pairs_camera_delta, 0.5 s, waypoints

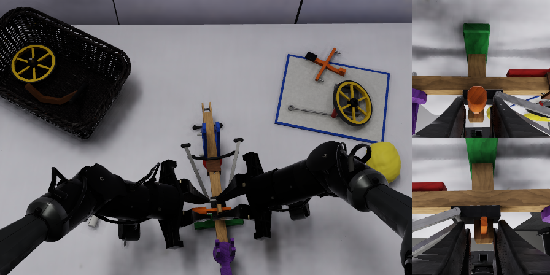R 34 120 872, -70 36 62, 10 91 -41, 26. L -10 124 870, 68 23 70, -10 -91 40, 24. Camera 931, 0 -40 -92

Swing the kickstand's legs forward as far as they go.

R: position x=+11 y=-37 z=-29 rotation rx=+7.1 ry=-2.6 rz=-6.7 grip=-1 | L: position x=-35 y=-19 z=-20 rotation rx=+1.6 ry=+2.3 rz=+4.8 grip=-1
